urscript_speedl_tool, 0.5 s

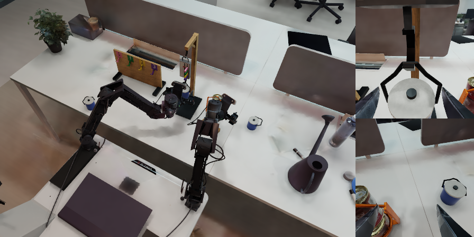R 264 1063 867, 60 42 68, 74 4 -68, 81. L 34 1015 964, 41 8 91, 91 2 -41, 84. Camera 1189, 0 80 60, 100 0 0

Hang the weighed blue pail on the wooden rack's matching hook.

speedl(in_tool([0.017, 0.082, 0.046, -0.30, -0.58, 0.25]), a=5) # right
rq_move(16) # right
speedl(in_tool([0.000, 0.000, 0.000, 0.00, 0.00, 0.00]), a=5) # left
rq_move(12) # left
